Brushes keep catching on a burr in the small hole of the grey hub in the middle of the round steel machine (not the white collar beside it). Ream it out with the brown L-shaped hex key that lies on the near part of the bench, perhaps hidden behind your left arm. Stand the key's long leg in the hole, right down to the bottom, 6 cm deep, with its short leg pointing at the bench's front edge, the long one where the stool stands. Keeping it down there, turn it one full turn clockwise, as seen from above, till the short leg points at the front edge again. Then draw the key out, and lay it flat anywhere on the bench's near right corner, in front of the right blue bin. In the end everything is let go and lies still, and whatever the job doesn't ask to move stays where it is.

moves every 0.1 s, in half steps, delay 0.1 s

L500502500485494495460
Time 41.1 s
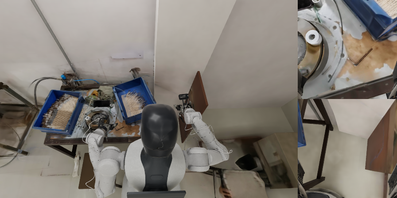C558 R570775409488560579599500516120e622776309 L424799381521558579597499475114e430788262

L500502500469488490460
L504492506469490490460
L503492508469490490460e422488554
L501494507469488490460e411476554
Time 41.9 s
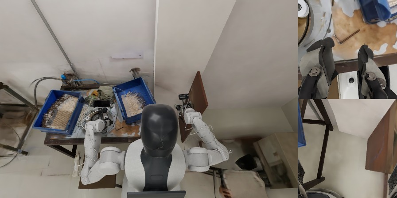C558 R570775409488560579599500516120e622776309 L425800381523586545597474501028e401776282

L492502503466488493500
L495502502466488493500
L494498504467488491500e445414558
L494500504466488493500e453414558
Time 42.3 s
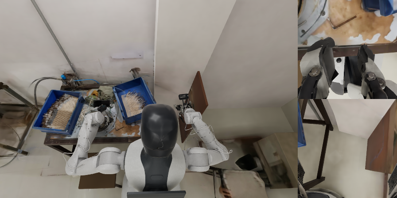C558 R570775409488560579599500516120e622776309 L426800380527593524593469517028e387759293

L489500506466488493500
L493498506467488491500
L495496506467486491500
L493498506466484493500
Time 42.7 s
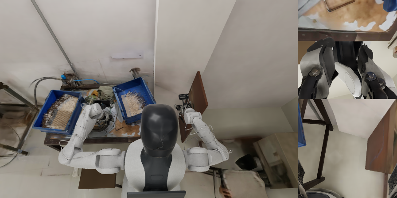C558 R570775409488560579599500516120e622776309 L426800380534594501588468534028e382746304

L493500506468484494500
L495504506478476501500
L497510507483468508500
L505518503489466510500
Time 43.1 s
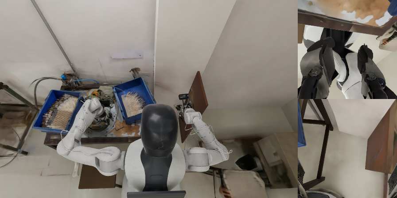C558 R570775409488560579599500516120e622776309 L426802380534594492581475553028e382738311

L509522500492466512500e493450506
L506522496494466513500e492368518
L492512498496476514500e496386518
L486516498494464517500e507372523
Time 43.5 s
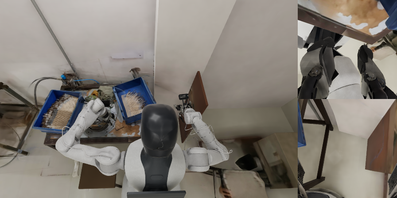C558 R570775409488560579599500516120e622776309 L430805381532595494573480565028e382730314

L482522496493454521500e519364531
L480526495491446524500e525374536
L471528496489440528500e530392536
L466528493488440530500e528420530
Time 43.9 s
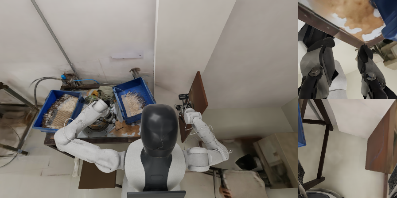C558 R570775409488560579599500516120e622776309 L433809381527596496558487580028e384716319

L470528493488442530500e526444530
L482528492490448526500e528458535
L494530493492456523500
L500532496493462519500
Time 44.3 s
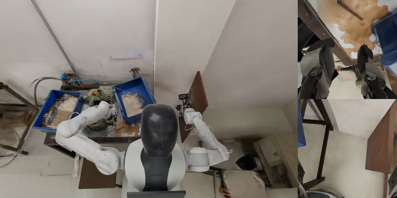C558 R570775409488560579599500516120e622776309 L430814380512599497526499597028e390707325

L503538497495466515500
L504546495496466514500
L504550495498466514500e534500545
L504550495498466514500e534508542
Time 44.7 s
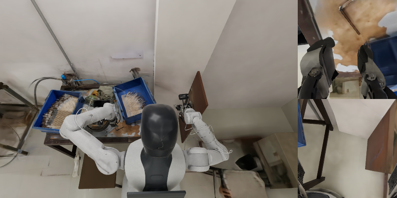C558 R570775409488560579599500516120e622776309 L432824381502600498495502600028e396707335

L504548495498466514500
L506548496498466514500
L508544497499468513500
L506538496498474510500e504544515
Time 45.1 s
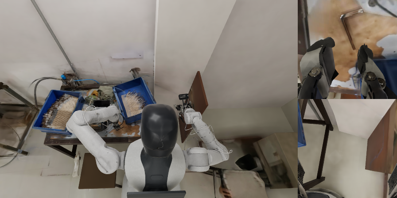C558 R570775409488560579599500516120e622776309 L433833380493600496470502595028e401711341

L505530498498480508500e495548506
L507518499499488502500
L505514498499490502500
L502514501500488504500
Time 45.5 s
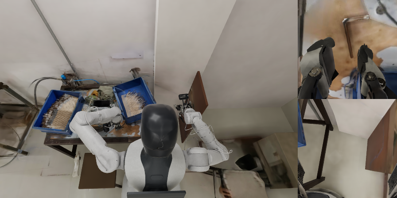C558 R570775409488560579599500516120e622776309 L434837380491599495460501592028e401717342

L503516499500490504500e489540495
L502514501498490504500e481546489
L503514497497488501500
L504512500499490502500
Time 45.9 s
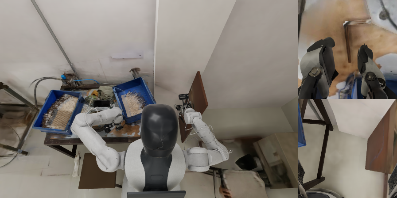C558 R570775409488560579599500516120e622776309 L435839380488599493454501589028e400723342

L503512499500492504500
L500508500501494503500e488534488
L500504500e484532486
L502504496
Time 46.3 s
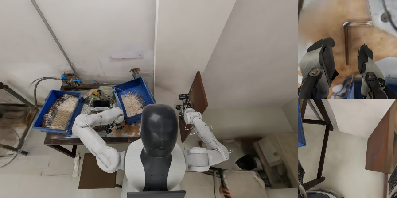C558 R570775409488560579599500516120e622776309 L435841380487599493451500587028e400726341

hold
hold
hold
L500506500
L500510500
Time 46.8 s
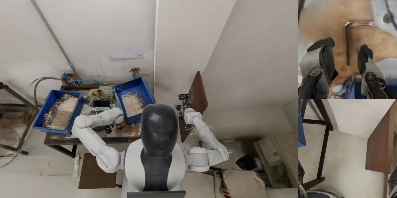C558 R570775409488560579599500516120e622776309 L435841380487599493451500587028e399728341

L499512502
L499508502e492528490
L498508499e489532486
L502512496
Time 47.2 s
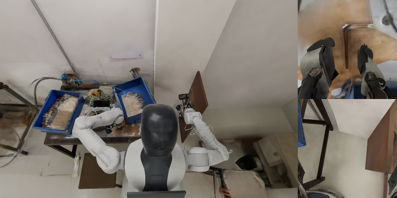C558 R570775409488560579599500516120e622776309 L435843380487599493451499587028e398730340

L500512500
L499508502500502500500
L502508501e497524492
L500512500e495528491
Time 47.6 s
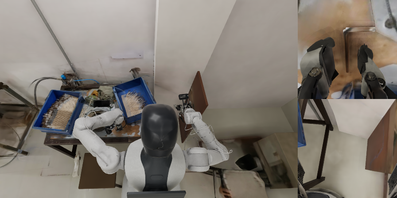C558 R570775409488560579599500516120e622776309 L434845380487599494452499588028e398733339

L501510498
L500504500
L500502500
L500504500
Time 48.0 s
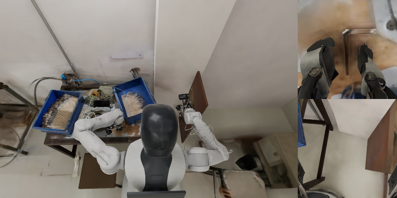C558 R570775409488560579599500516120e622776309 L434846380487599493452500587028e397736338

L500504500e497520492
L502504501e496522489
L503504499
L500500500
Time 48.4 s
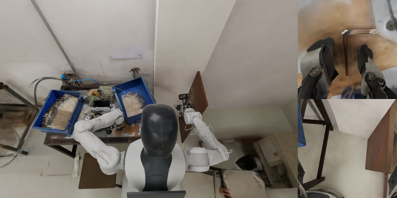C558 R570775409488560579599500516120e622776309 L435846380487599493452500588028e397738337

L500500500
hold
hold
L500500500500500500472
L500500500500500500472
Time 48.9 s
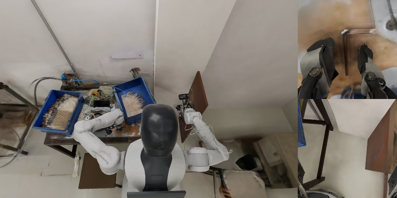C558 R570775409488560579599500516120e622776309 L434846380487599493452500588015e397738337

L500500500500500500485
L500500500500500500495
L500500500500500500495
L500500500500500500495
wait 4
L503496495
L507494490
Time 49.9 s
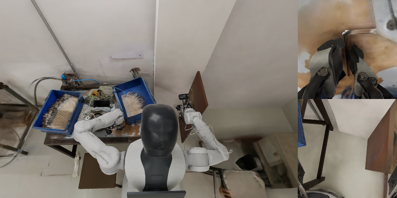C558 R570775409488560579599500516120e622776309 L435846379487599493452500587005e397738337

L512494484
L514496480
L512500479e492514488
L510504483e492518488
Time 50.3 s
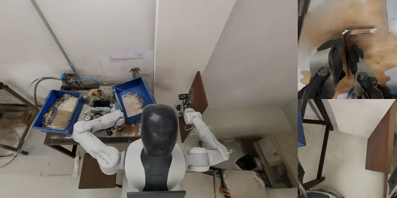C558 R570775409488560579599500516120e622776309 L437845376487599494452499588005e396738336

L510504487500500500517
L504502495500500500517
L503500499500500500513
hold
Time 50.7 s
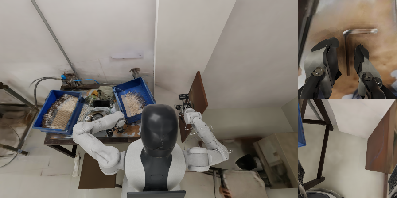C558 R570775409488560579599500516120e622776309 L438846375487599494452499588020e395740335

hold
hold
hold
L491486500506500487529
L482474501513498477529
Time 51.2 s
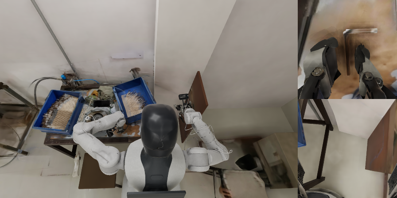C558 R570775409488560579599500516120e622776309 L437844375493600496452500588039e392738330

L474476503516496474517
L481484502514498474500
L487494499507498485500
L488498497506498487500
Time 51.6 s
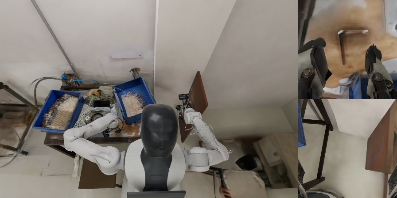C558 R570775409488560579599500516120e622776309 L434841376508600505450500587049e385735320

L493496501510500483500
L486498498509498484500
L490498498509498484500
L487498499509498484500
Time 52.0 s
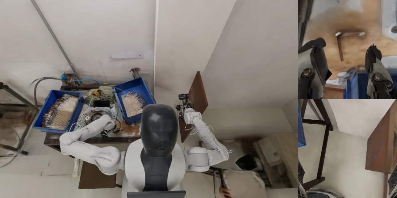C558 R570775409488560579599500516120e622776309 L433841376519598512450499586049e383734315

L486498498508498484500
L490500498504500491500
L492502498
hold
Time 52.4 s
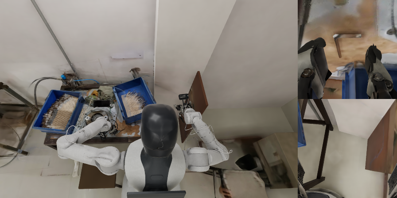C558 R570775409488560579599500516120e622776309 L431840376525595515449499586049e381733311

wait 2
L498506499
L498510499
L500512500
L501508503
